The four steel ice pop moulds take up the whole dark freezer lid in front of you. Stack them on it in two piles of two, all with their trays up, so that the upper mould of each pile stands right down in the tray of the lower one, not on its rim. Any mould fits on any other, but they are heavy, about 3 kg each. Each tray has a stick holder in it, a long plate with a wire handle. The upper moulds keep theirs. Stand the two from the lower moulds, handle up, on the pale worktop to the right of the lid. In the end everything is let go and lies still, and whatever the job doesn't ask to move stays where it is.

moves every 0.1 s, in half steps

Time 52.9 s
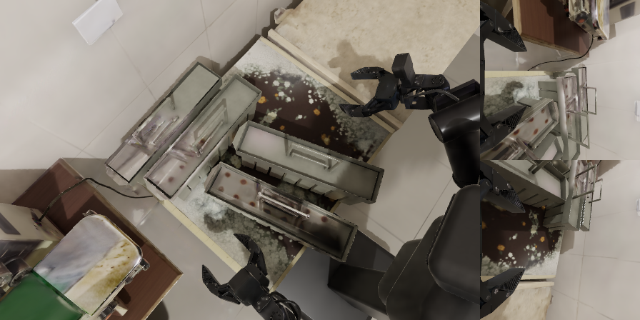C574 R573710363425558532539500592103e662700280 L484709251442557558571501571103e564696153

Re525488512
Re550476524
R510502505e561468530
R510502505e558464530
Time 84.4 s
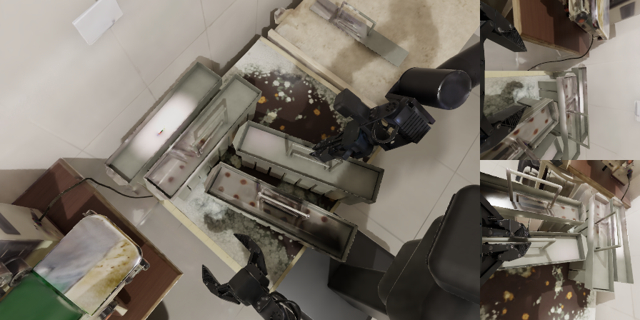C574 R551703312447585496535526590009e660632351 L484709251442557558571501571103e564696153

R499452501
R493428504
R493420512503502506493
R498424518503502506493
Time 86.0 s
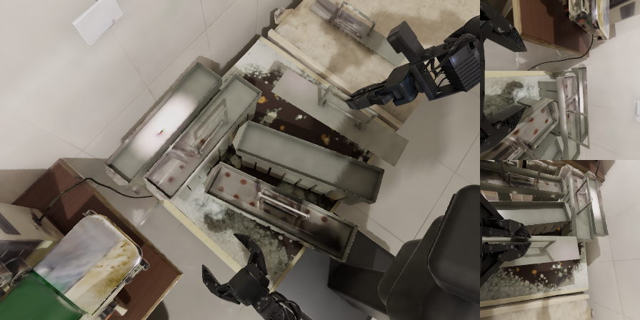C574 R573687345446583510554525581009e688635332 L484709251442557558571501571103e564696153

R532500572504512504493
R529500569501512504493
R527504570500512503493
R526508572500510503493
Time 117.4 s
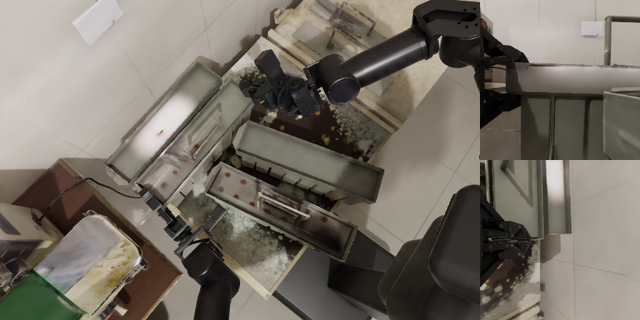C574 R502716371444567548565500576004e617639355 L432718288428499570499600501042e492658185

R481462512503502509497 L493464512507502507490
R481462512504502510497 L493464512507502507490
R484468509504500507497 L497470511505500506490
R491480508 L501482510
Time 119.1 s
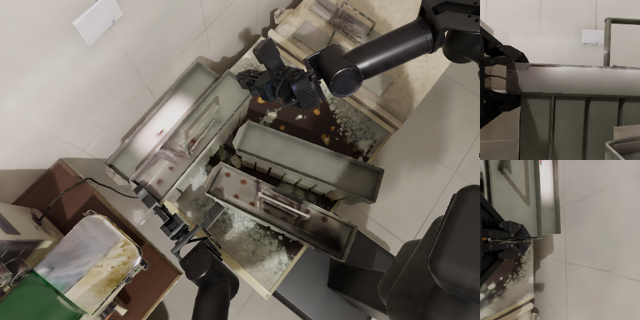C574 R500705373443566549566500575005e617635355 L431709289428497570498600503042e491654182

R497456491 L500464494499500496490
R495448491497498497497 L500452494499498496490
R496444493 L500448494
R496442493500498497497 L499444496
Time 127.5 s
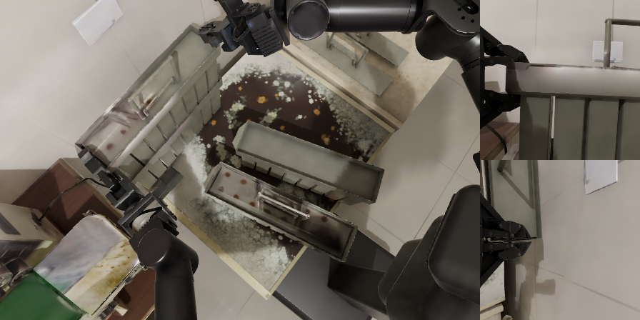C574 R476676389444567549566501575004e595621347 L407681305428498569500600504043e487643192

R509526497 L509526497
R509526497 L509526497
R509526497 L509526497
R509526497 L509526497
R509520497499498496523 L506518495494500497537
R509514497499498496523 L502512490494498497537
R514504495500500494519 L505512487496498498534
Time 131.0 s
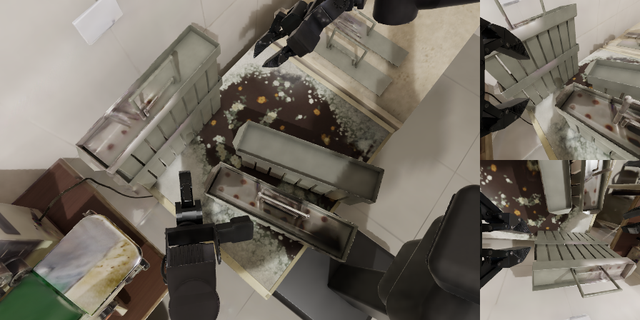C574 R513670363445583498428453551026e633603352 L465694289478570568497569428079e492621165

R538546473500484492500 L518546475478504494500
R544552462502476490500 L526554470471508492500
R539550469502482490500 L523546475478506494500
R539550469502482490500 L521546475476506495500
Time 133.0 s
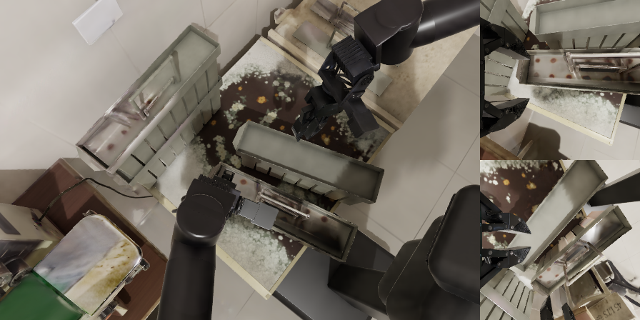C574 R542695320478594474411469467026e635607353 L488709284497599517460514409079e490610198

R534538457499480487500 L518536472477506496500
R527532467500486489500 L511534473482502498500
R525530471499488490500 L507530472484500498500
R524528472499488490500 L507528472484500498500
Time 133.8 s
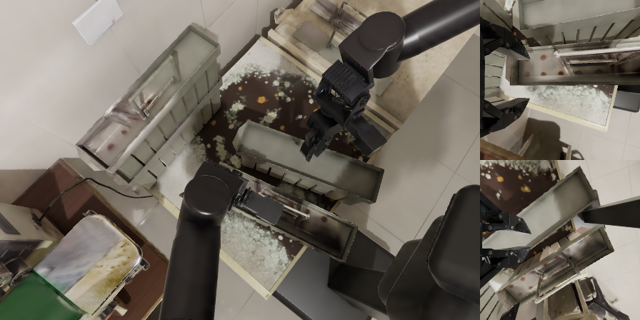C574 R548700309491595471417476449026e627606352 L492712284497600507454505411079e491610205

R512518492500500494500 L499524473490496498500
R513518493500500494500 L499524473489496497500
R512518492499498493500 L499524473489496497500
R512518492499498493500 L498524474490496498500
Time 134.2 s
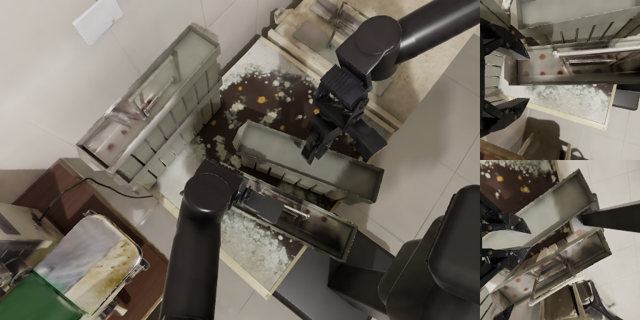C574 R549701307493596472419478446026e625605352 L492712284498600505453504412079e491610206

R512518492 L499522473490496498500
R510516496 L498522474490496498500
R508514500 L498522474493496498500
R507514502 L498516480496496498500
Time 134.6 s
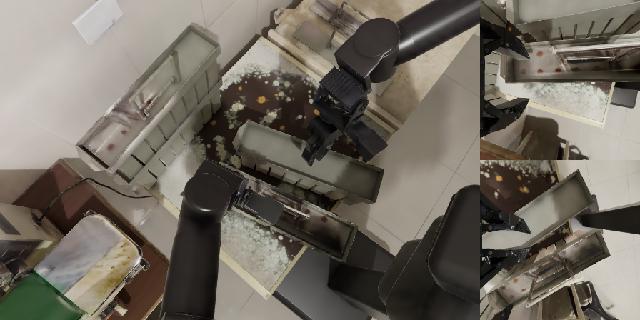C574 R549701306494596472419479445026e624605352 L492714282498600503454502411079e491611207

R507514502 L498510489
R507514502 L497506494
R506510500 L499502496
R503506500
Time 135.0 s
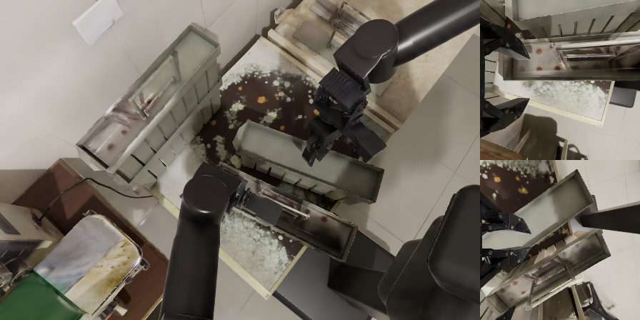C574 R550702307495596471418480447026e624606352 L492715281498600502455501411079e491611206

R503504500
hold
hold
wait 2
R503502492499496499500 L500500500500500500460
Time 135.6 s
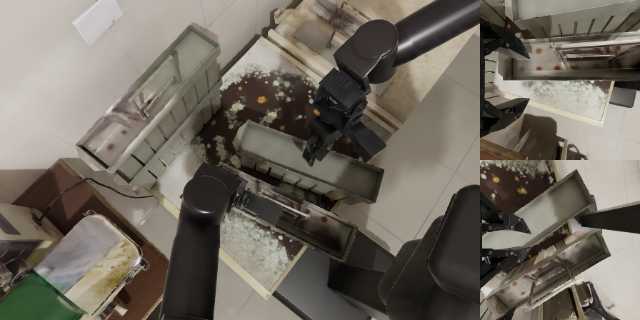C574 R550703306495596471418480447026e624606352 L492715281498600502455501411076e491611206

R506504486500492497500 L500500500500500500460
R512508472502486493500 L500500500500500500460
R518510458500478489500 L500500500500500500470
R526514443500472486500 L500502500500500500482
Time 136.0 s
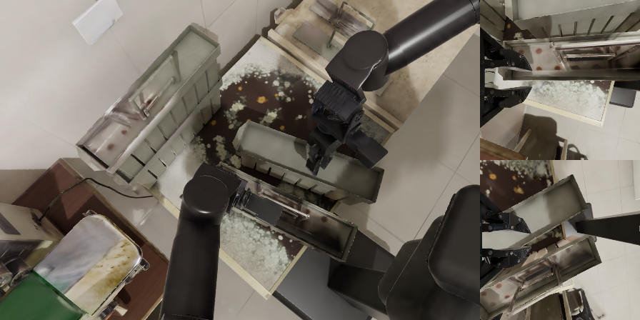C574 R554705300505596471423485437026e617605351 L492715281498600502455501411030e491611206

R527516439501468483500 L500504500500500500490
R520510457500478489500 L500504500
R515512458500480489500 L499510501
R524516447500472486500 L499514501
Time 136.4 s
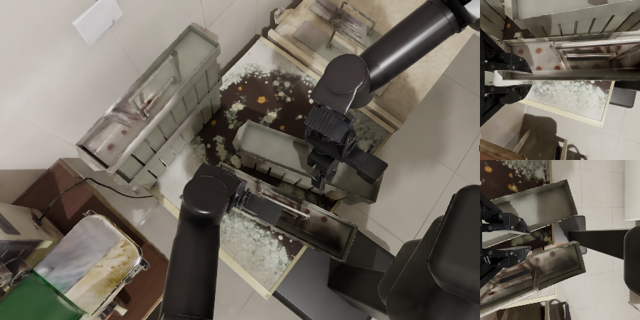C574 R558708290519595473434492425026e606606348 L492716280499600502456501410023e491611207

R518512455499478490500 L497512500
R518514455499478490500 L499516501499502499500
R523518448500472486500 L499522501
R520514457500478489500 L500518500
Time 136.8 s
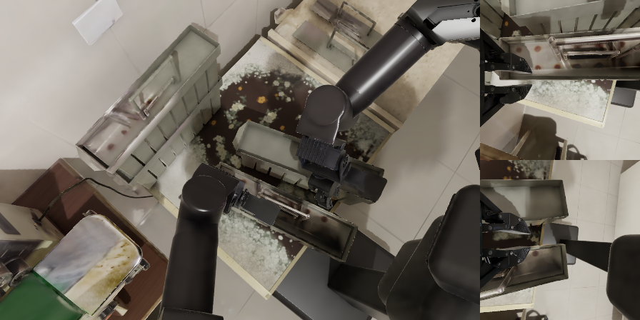C574 R563711281531592477448497415026e594608342 L491719280499600501455501411023e490613208

R514516462500482492500 L500520500
R518518458500478489500 L499526501
R518528461499480490500 L500530500
R509534475500488494500 L500526500
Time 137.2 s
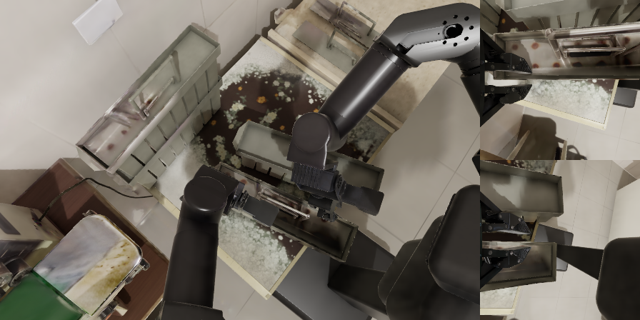C574 R566715274540590482459500409026e585612338 L491723280499600501455501411023e490615209

R505526487500494497500 L501516501
R502524493e496536507 L501512501
R499524499e502540511 L501510501
R500520494 L500510500
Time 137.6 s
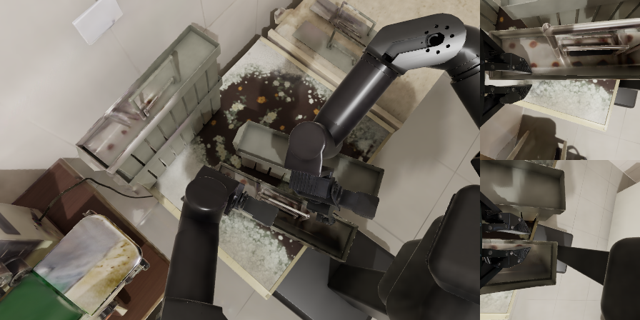C574 R567720272541590483460500408026e583618338 L491725280499600501455501411023e490616209

R499516499 L500508500
R497512500 L500506503
R500508500 L500504503
R500508500e505524509 L500504503
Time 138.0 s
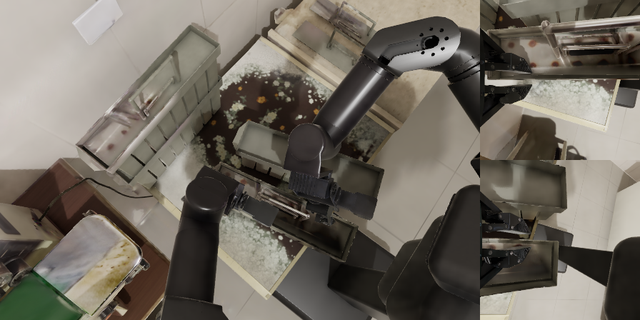C574 R567723273541590483460500408026e583621338 L491726280499600501455501411023e490617210

R499512501e507528510 L499504501
R499512496 L499506501
R499510499 L500504500
R497504500
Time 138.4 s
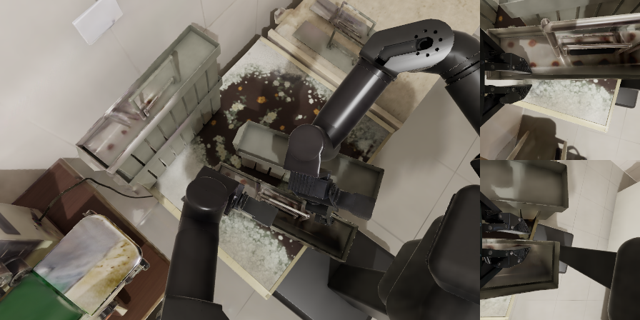C574 R567725272541590482460500408026e584624339 L491727280499600501455501411023e490617210

hold
hold
hold
R499500501501500501474 L500502500500500500476
R499500501500500500474 L500502500500500500476
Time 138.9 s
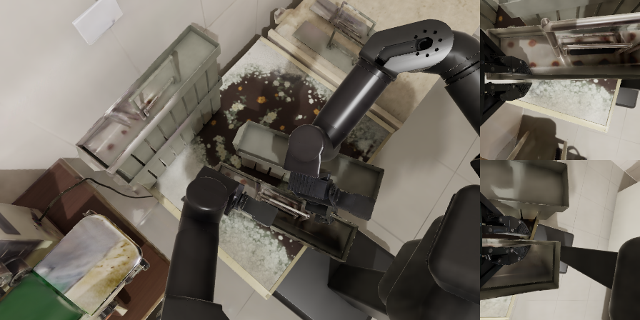C574 R567725272541590483460500408011e583624339 L491727280499600501455501411009e490617210

R499498501500500500483 L500500500500500500484
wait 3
R500498503 L499498501
R498496504 L496496501
R494488505 L491488505
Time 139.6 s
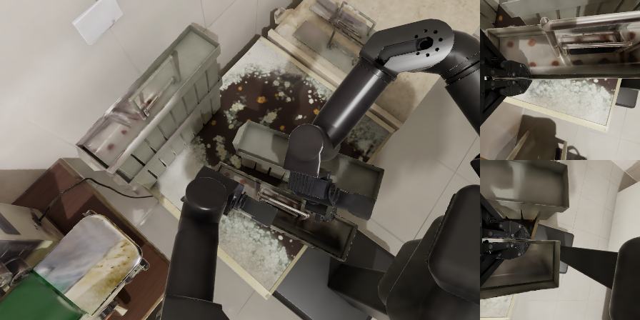C574 R567725273541590483460501408004e584624339 L491727280499600501455501411003e490617210

R491482505 L488482508
R493472501e510500507 L491472508
R496464496e512498510 L496462507
R498458489 L496452507
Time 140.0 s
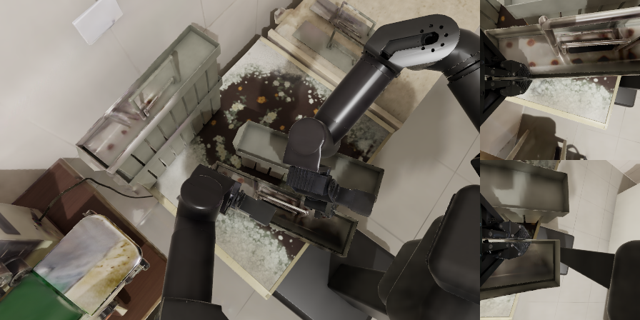C574 R566720275541590484460502408003e585623340 L490724280500600500455500411004e490615210

R498454489 L497448508
R496446493 L495440510
R497442494 L495434510
R497438491 L495430510
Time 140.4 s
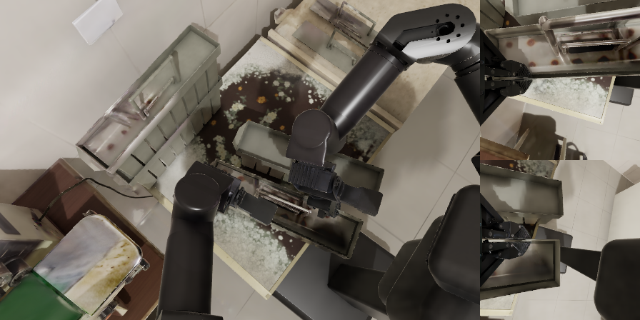C574 R566711274541590484460502408003e587618341 L490715280500600500455500411004e491611208

R497436494 L497430511
R497436494 L497428511
R497436494 L497428511
R497438494 L497428511
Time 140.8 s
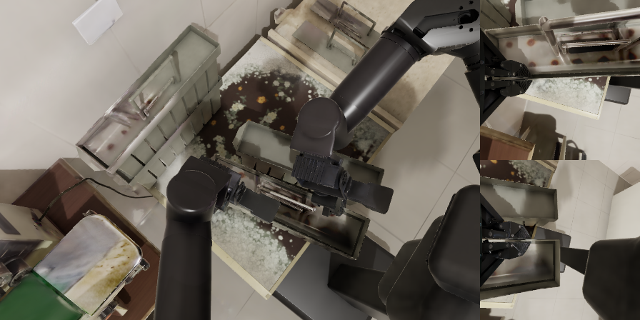C574 R566700275541590484460502408003e590612341 L490703280500600500455500411004e492606206

R497438497 L495428513
R497436497 L495428513
R497436497 L497428514
R497438497 L497428514
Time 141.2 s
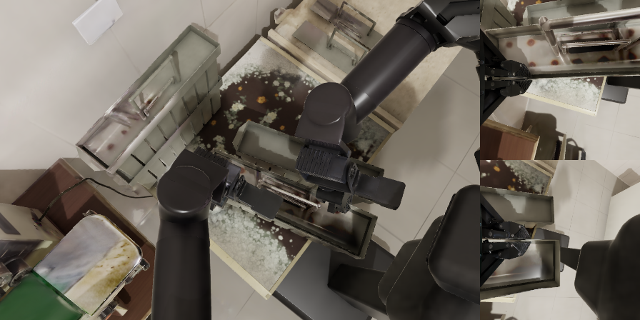C574 R566689275541590484460502408003e594606342 L490692281500600500455500411004e493602204

R500438497 L498430513
R503444500 L501434516
R503448503 L501438518
R505454509 L504446521
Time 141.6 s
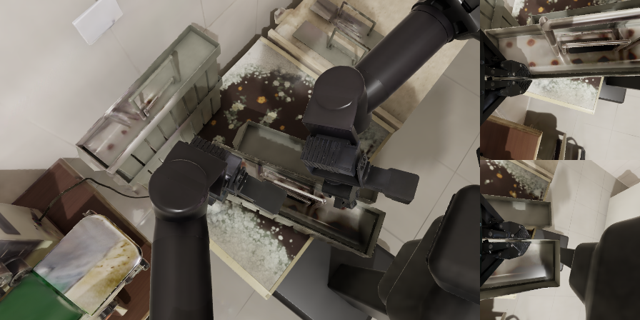C574 R566679277541590484460502408003e597602342 L490683282500600500455500411004e495599204

R508460509496498501498 L506452521
R512466513 L509458524
R514470515497498500498e525478501 L512460527501498501496
R516474520e528476501 L516466532
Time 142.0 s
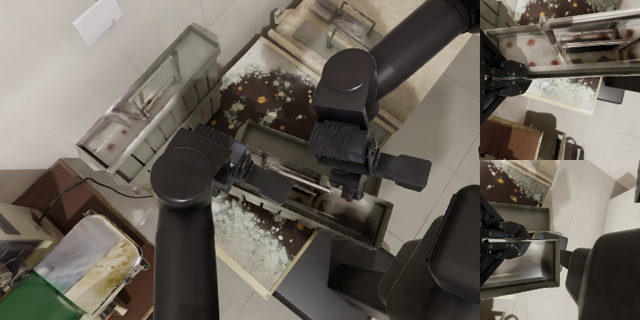C574 R569674281541590484461502408003e602599343 L493678286500600499456499410004e497597207

R520478525499498501498 L517470536
R524484532 L521476540504498502496
R527488535497496500498 L526482542
R531494539 L530486546504498502496
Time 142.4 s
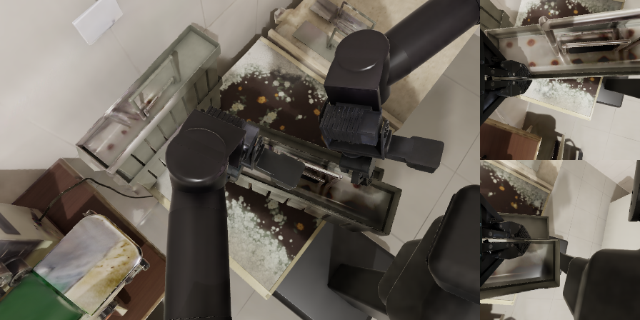C574 R574672289541590485463502407003e610598346 L497676293500600500457500409004e499596213

R535498544497496500498e544492508 L532490549503498500496
R537500548e545488507 L535492552503496500496
R537498551497496500498 L535490555
R534498545 L532490552
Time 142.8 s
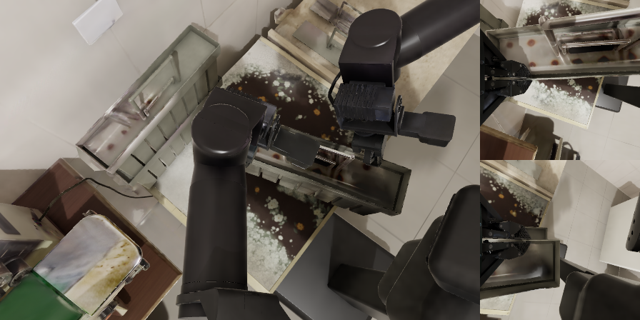C574 R581673300542590486465502406003e618598348 L504677302500600500459500409004e502596220

R530500538 L530490546501498501496
R519498520e519480494 L517490530
R515498516497498500498e510470488 L515488527
R516494520 L515488527e500514514
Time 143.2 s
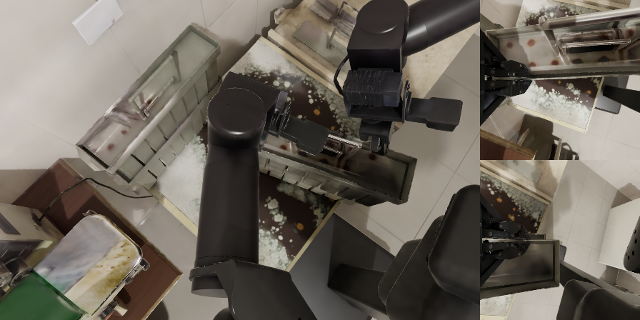C574 R585674306542590486466501406004e623597348 L508677307500600500460499408004e504596226

R514496517 L513488526504498502497e495516510
R511498512 L511490520
R511498509e503478489 L511488517
R508496509e501470483 L508486517
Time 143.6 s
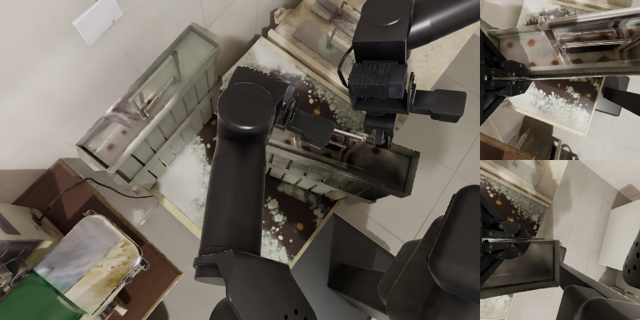C574 R587674310542590486467501406003e625596348 L511678310499600500461500408003e504599228

R507494507500498500498 L507486516
R505496506 L504486513
R506496503 L505488511501498499496e496514504
R504496504e498482489 L505488514e493516504
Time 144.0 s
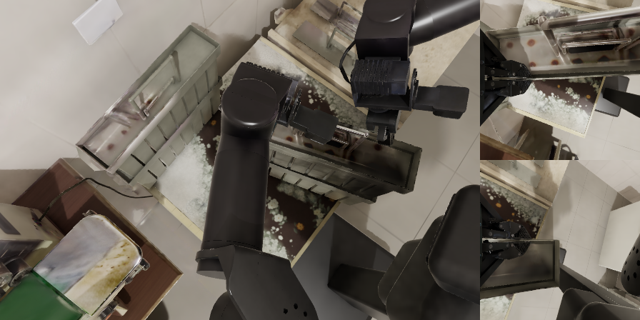C574 R589674312542590487467501406003e626593347 L512678312499600500461499408004e504600230

R503498503e493476484 L504488513
R503496500 L502486511
R503496500 L502486511
R501496499 L501486507
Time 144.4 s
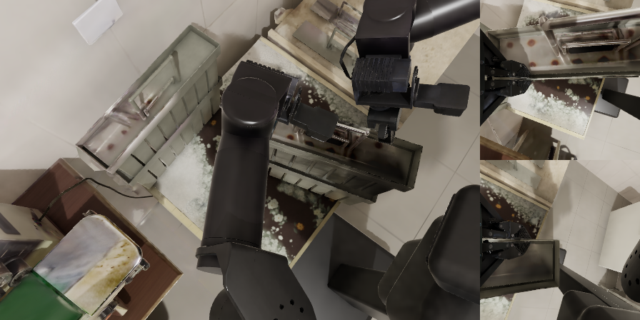C574 R589674313542590487467502406003e626591345 L513678313500600500462500408003e504602230

R500496497 L500486506
R500496494 L500484506
R500496494 L500484506
R500496494 L500484506e496504496
R500496494 L500486506e496504496
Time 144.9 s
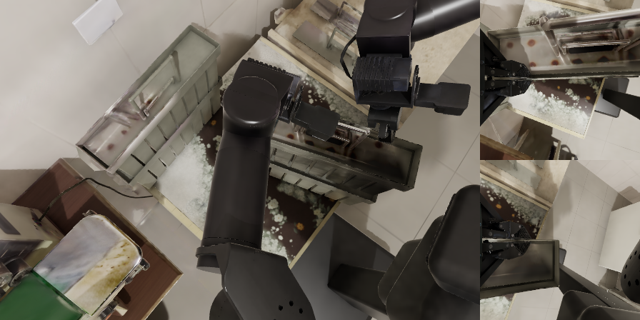C574 R589674313542590487467502406003e626591345 L513677313499600500462500408003e504602231

R500496494 L501494504
R499498496
R499498496
hold
